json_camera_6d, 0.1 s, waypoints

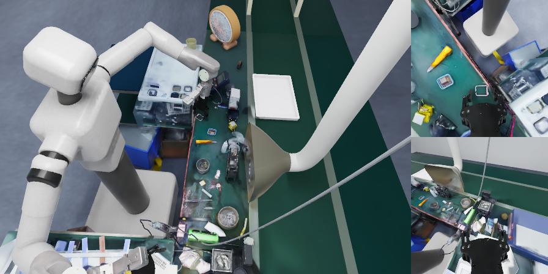R -125 380 741, 77 12 62, 31 78 -54, 70. L -33 -126 1381, -19 73 65, -77 -52 36, 60. Camera 1099, 0 -56 -83
{"right": {"position": [-0.125, 0.380, 0.741], "rotation": [0.555, -0.609, -0.567, 0.311, 0.784, -0.538], "gripper": 0.070}, "left": {"position": [-0.033, -0.126, 1.381], "rotation": [-0.602, 0.437, -0.668, -0.775, -0.522, 0.356], "gripper": 0.060}}

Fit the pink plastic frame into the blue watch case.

{"right": {"position": [-0.125, 0.380, 0.741], "rotation": [0.555, -0.609, -0.567, 0.311, 0.784, -0.538], "gripper": 0.070}, "left": {"position": [-0.033, -0.121, 1.389], "rotation": [-0.597, 0.442, -0.670, -0.779, -0.520, 0.351], "gripper": 0.058}}
